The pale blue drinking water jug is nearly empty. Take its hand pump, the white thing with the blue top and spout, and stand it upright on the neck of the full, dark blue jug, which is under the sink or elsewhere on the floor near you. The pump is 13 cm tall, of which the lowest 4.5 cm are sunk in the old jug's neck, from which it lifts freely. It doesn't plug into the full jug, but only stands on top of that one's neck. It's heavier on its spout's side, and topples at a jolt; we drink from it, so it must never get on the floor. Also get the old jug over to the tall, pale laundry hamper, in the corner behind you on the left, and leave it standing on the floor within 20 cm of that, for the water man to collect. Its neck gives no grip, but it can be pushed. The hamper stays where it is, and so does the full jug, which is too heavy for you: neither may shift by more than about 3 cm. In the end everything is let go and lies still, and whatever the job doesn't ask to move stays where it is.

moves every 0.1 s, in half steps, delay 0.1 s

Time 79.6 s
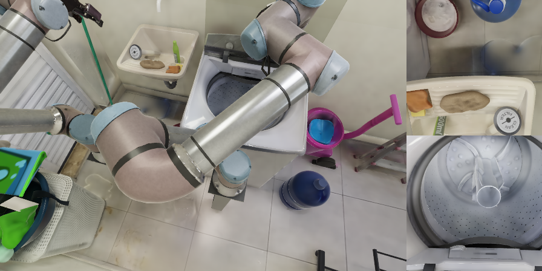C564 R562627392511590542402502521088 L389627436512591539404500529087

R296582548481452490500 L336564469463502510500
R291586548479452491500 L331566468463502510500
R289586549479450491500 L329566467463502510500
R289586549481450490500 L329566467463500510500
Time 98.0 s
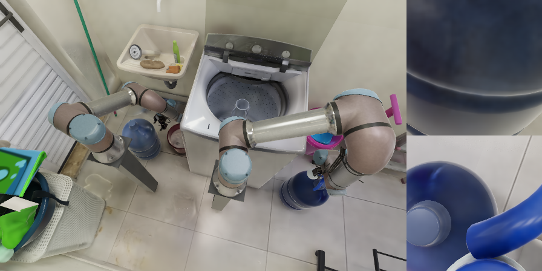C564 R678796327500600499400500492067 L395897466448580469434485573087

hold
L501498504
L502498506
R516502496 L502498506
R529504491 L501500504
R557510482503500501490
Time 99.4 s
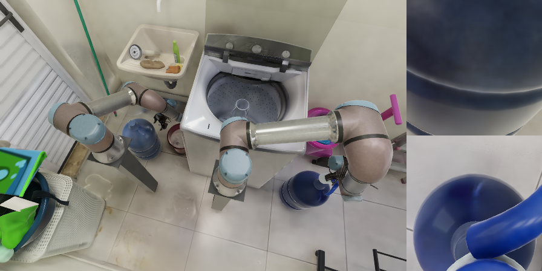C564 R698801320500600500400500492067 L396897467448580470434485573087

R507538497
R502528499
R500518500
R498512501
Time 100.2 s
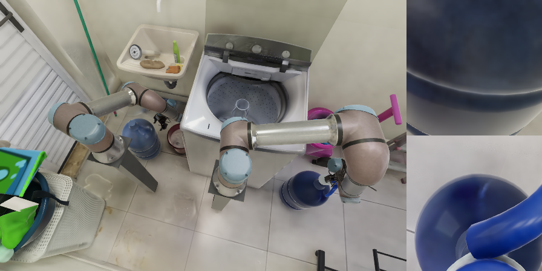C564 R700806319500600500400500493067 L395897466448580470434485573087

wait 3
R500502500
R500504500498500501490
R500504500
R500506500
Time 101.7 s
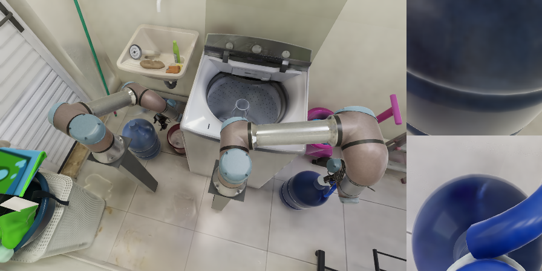C564 R700809319500600500400500493067 L395897466448580470434485573087

R501506502
R501508502
R501506502
R501506502
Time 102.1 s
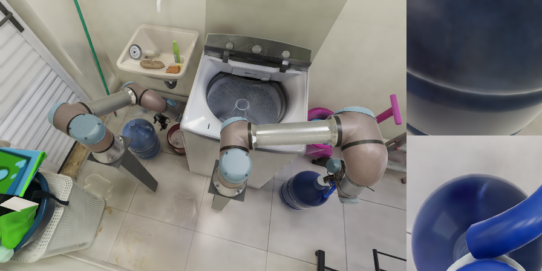C564 R700810319500600500400500493067 L395897466448580470434485573087

R499506503
R499506503
R499506503
R501508502
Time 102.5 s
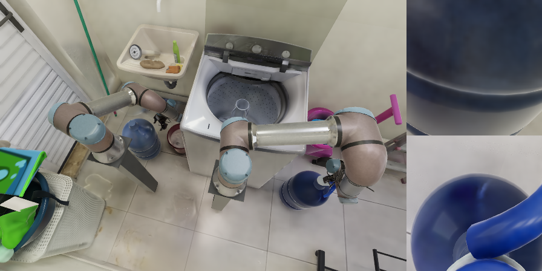C564 R700810319500600500400500493067 L395897466448580470434485573087

R500500500
hold
R498498501
R498496501
R500494500
R500492500
R500492500
R502494499
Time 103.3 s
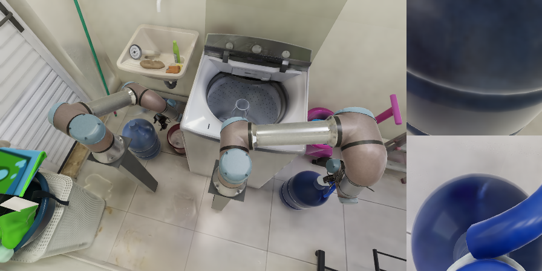C564 R700810319500600500400500493067 L396897466448580470434485573087

R503494501
R502494499
R500496500
R500496500
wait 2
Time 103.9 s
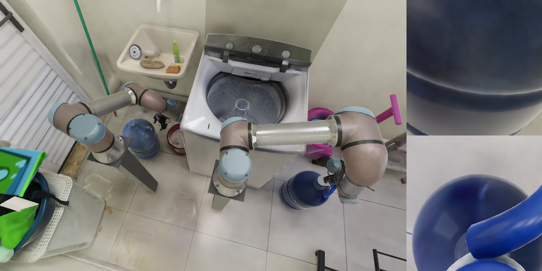C564 R700809319500600500400500493067 L396897466448580470434485573087

hold
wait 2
R501502502500500500521 L499502496
R501500502500500500521 L496506495
R501500502500500500521 L494512490
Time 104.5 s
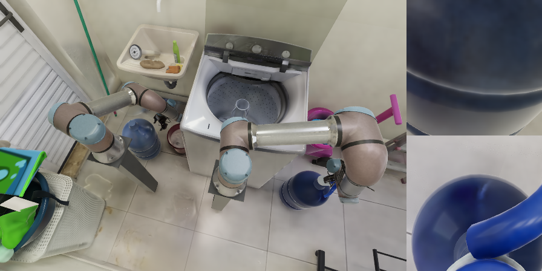C564 R700809319500600500400500493067 L396897466448580470434485573087

R500500500500500500521 L491516486
R502500499500500500519 L488522481
L485524478500502500500
R502488499 L485524478
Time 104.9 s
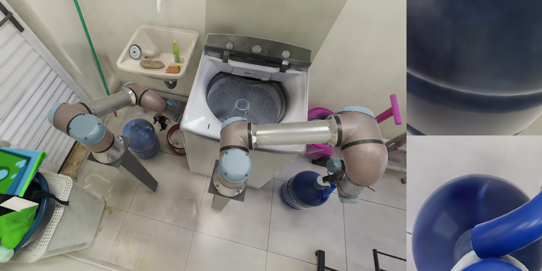C564 R700809319500600500400500492087 L395898465448580470433485573087

R500474500 L485522478
R500448500 L482518477
R498424501 L482516477
R498408501 L481514477
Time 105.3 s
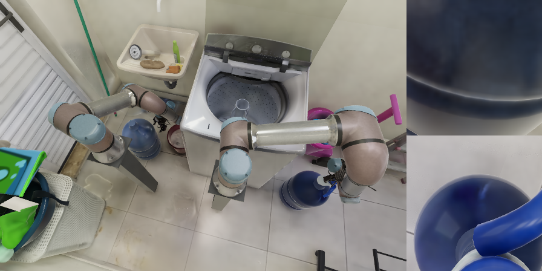C564 R700807319500600500400500492087 L394900463448580470434485573087

R498398501 L481512479
R497388503 L481510479
R497382508 L482508481
R496372519 L483508483
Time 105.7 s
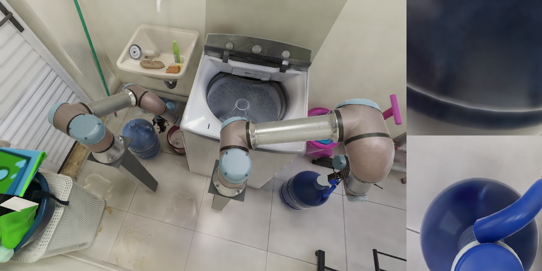C564 R700793319500600500400500493087 L392901461448580471434485574087

R496366527 L486506486
R494368534 L489504489
R494370539 L491504493
R495390536 L493504494
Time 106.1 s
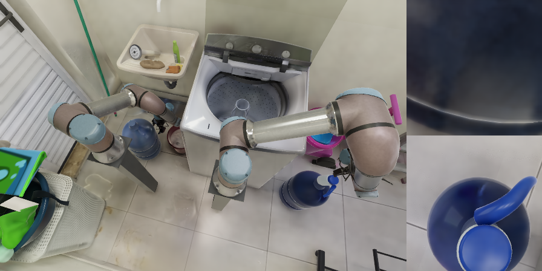C564 R700779322500600500400500493087 L391902460448580470434485574087

R495406532 L494502496
R496436523 L496502495
R495460515 L496502495
R497478508 L496502495
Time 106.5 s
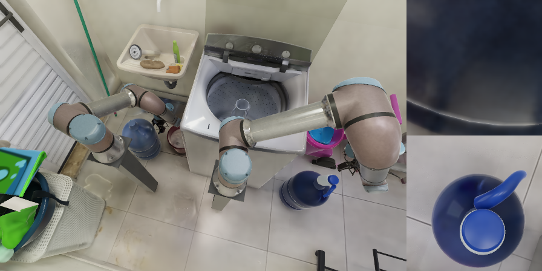C564 R700768326500600500400500493087 L391902460448580470434485574087

R497490503 L497502497
R496494501
hold
hold
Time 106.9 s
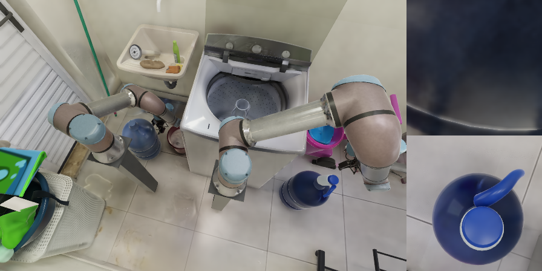C564 R700766326500600500400500493087 L390902459448580470434485574087

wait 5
L499500498
L496500495
L490498491
L484498487
L478496483
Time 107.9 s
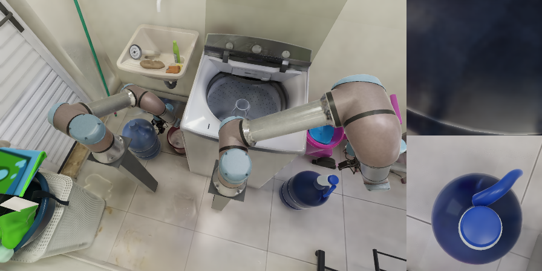C564 R699766326500600500400500492087 L389902459448580470434485574087

L474494478
L467492470
L462492463
L469494469
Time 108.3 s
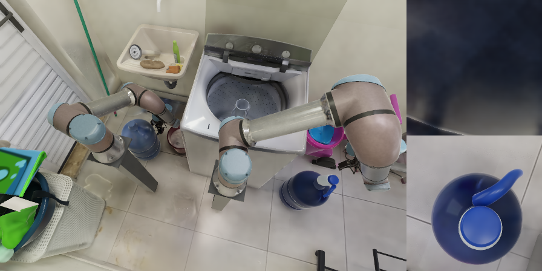C564 R699766326500600500400500492087 L387902457448580471434484574087

L466494468496500500500
L466492468
L467492470
L465492464
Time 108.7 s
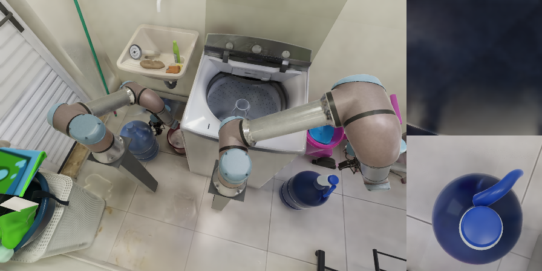C564 R699766326500600500400500492087 L384901454448580470434485574087

L462492463
L466492466
L463492465496500500500
L462492463
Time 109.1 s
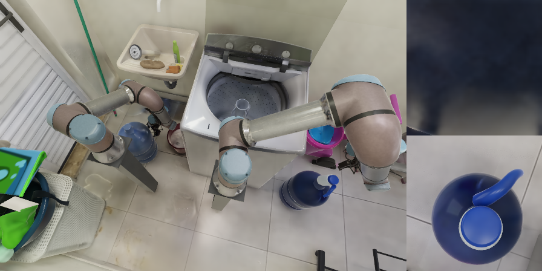C564 R699766326500600500400500492087 L380900451449580470434486574087

L464492467
L463492465
L460492464
L464492467
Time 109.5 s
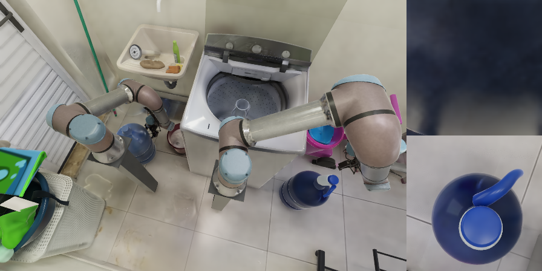C564 R699766326500600500400500492087 L376899447449580469434487574087

L463492465
L463490465497500499500
L466492466
L463490465
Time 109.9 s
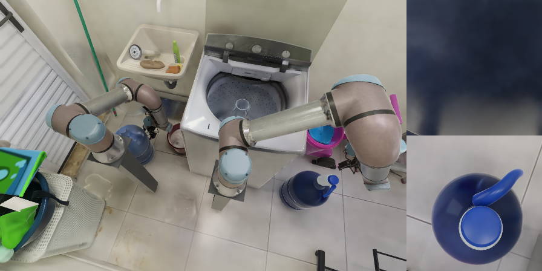C564 R699766326500600500400500492087 L372898444449580469434487574087

L463490465496500500500
L466492466
L463492465
L463492465
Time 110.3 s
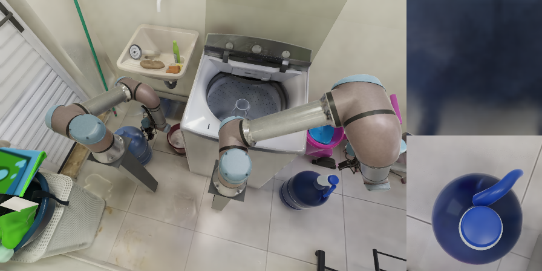C564 R699766326500600500400500492087 L369897440450580468434488574087

L464492467
L463490465497498499500
L462490463
L466490466
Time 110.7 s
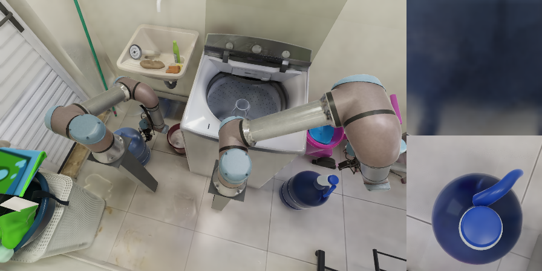C564 R699766326500600500400500492087 L365896437450580468434489574087

L463490465496500500500
L462490463
L466492466
L463492465
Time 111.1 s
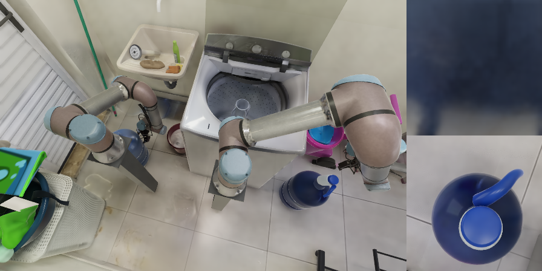C564 R699766326500600500400500492087 L361895433451580467434490574087

L463492465
L466492466497500499500
L463490465
L463490465
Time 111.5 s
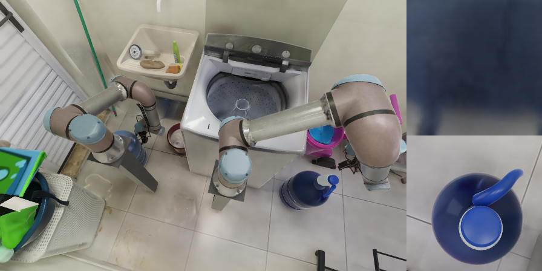C564 R699766326500600500400500492087 L357895430451580466434491574087

L466490466
L463490465496500500500
L463490465
L466492466
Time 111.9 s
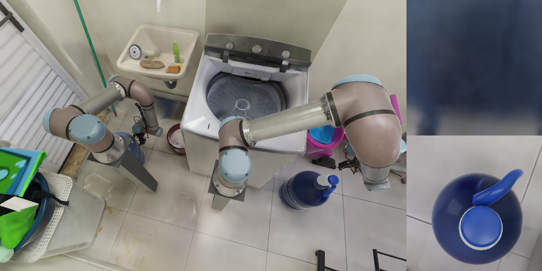C564 R699766326500600500400500492087 L353894427451580466434491574087

L463490465
L463490465
L466490466497500499500
L463490465
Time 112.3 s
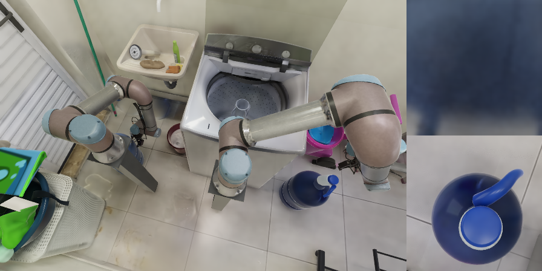C564 R699766326500600500400500492087 L349893423452580465434492575087

L463490465
L466492466
L465490464496500500500
L465490464
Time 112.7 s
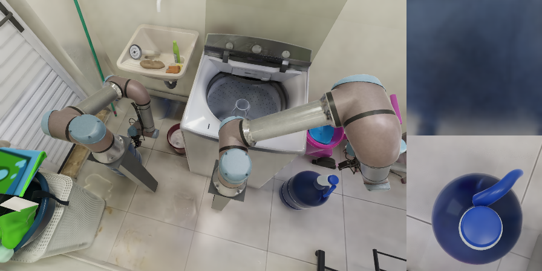C564 R699766326500600500400500492087 L346892420452580465434493575087

L466492466
L465490464
L463490465
L466490466497500499500
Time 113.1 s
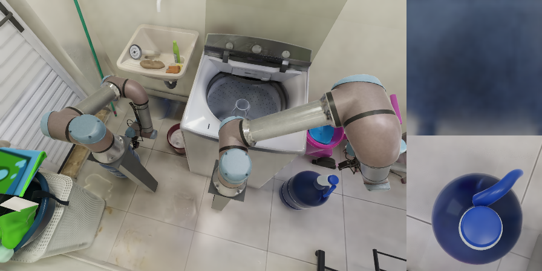C564 R699766326500600500400500492087 L342891416452580464434494575087

L465490464
L465490464
L466492468496500500500
L465490464
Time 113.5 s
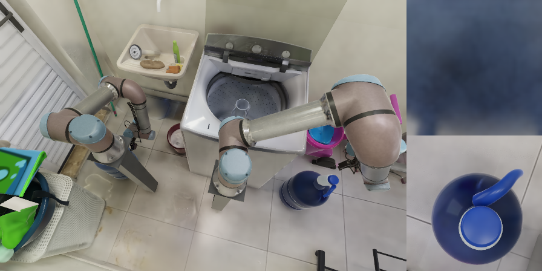C564 R699766326500600500400500492087 L338890413453580464434495575087

L462490463
L466490466
L465490464
L464490462497500499500
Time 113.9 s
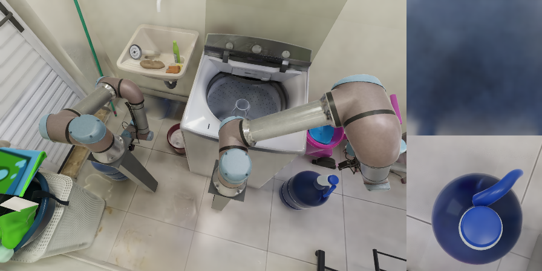C564 R699766326500600500400500492087 L334889410453580463434496575087

L465492464
L464492462
L464492462496500500500
L467492464
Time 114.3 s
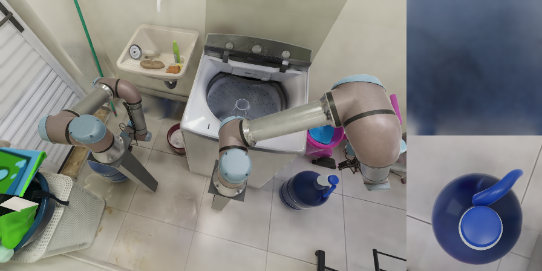C564 R699766326500600500400500492087 L330888406454580463434496575087

L466492462
L466492462
L466492462497498499500
L467492464
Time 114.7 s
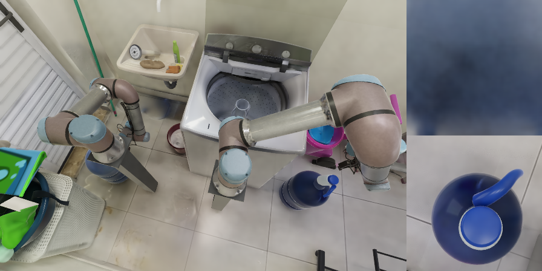C564 R699766326500600500400500492087 L327887403454580462434497575087

L469492465
L472492466496500500500
L475492469
L479494474
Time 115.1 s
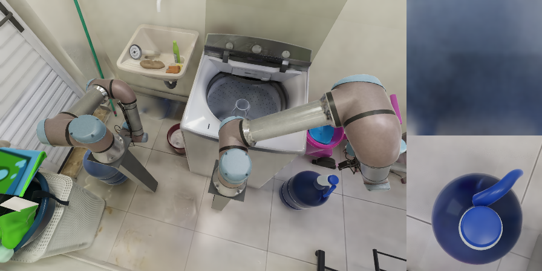C564 R699766326500600500400500492087 L323886400454580461433498575087

L480494476
L482496477
L483496479
L483496479
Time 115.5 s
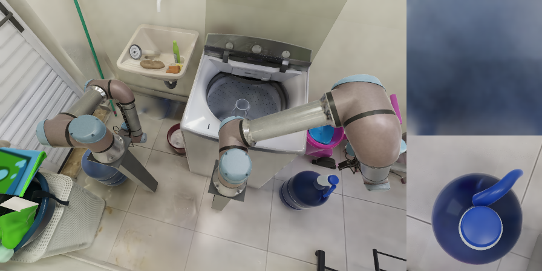C564 R699766326500600500400500492087 L321886398454580461434499575087

L483496479
L486496480
L486496480
L487496482
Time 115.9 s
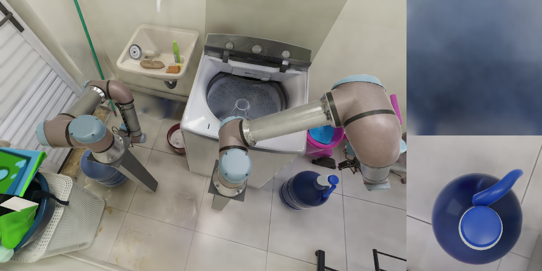C564 R699766326500600500400500492087 L319885396454580461434499575087

L489498483
L489498483
L490498485
L490498485497500499500
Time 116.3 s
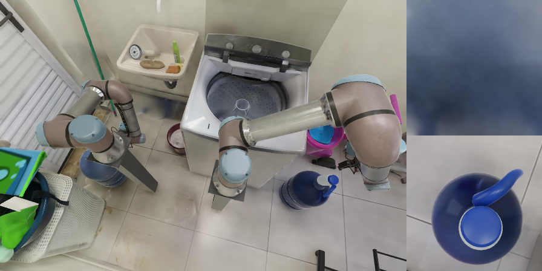C564 R699766326500600500400500492087 L318885396454580461434498575087

L492498484
L492498484
L492498484
L492498484
